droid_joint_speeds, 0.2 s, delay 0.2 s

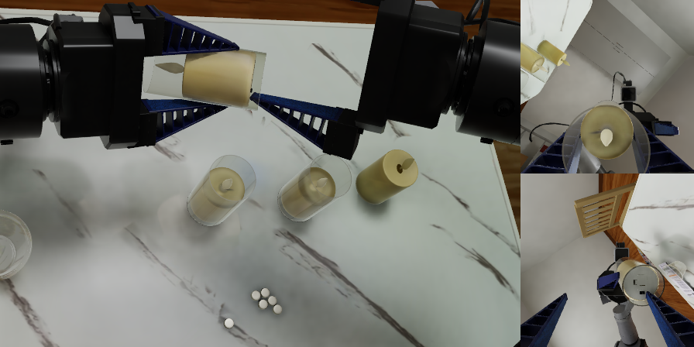R joints -23 -22 6 -113 -69 67 -9, 418 8 278, 42 80 -42, -60 -10 -80, 103. L joints -35 37 -30 -62 140 68 69, 414 32 223, 16 -98 -7, 62 4 79, 52. Camera 151 199 716, 31 -34 -89, -11 -94 32

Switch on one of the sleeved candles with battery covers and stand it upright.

[0.00, 0.00, 0.00, 0.00, 0.00, 0.00, 0.00, 0.22, -0.01, -0.01, 0.00, 0.03, 0.01, 0.03, 0.02, 0.89]
